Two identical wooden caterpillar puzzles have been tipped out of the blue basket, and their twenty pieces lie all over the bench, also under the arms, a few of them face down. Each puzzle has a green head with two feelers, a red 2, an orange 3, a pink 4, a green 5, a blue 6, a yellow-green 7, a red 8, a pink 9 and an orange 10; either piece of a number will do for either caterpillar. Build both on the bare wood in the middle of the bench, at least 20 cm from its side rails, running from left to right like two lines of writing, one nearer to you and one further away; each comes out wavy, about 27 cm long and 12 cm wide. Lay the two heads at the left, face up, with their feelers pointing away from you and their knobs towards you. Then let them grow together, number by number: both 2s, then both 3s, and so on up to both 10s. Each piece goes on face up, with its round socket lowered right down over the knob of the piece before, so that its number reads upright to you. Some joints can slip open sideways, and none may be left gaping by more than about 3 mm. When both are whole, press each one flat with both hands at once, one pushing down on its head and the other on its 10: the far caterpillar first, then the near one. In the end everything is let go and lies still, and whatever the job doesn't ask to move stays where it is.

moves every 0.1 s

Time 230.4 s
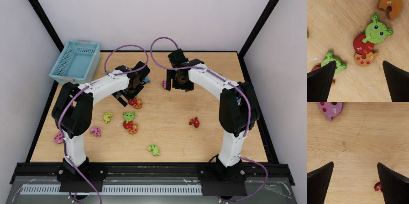C559 R529689382501589545600501497078 L466693370469587538565489576084

R492505520501508498500 L463483501507505505500
R493506518501507498500 L463485502507505505492
R493507515501506497500 L461486501507506505492
R491508520502507497500 L452489497506506506494
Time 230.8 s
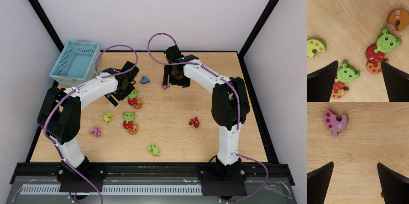C559 R527691389503589545600501492078 L457691370469585541568490573077

R493507515501505497500 L462487499506504505500
R494509512501505497500 L464487502507505505500
R495509511501505497500 L463490501507506505500
R494509515501505497500 L454495496506507506500
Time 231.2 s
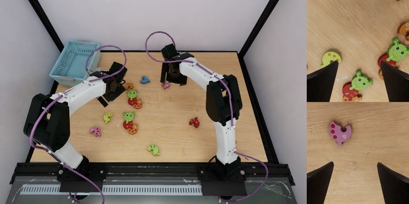C559 R524693394505589546599501488078 L445690368467583545571491570076

R493509515501505498500 L448494497506507506500
R494509514501505498500 L451493500507508506500
R495508511501505498500 L455495501507509505500
R495506510502505497500 L457499500506509505500
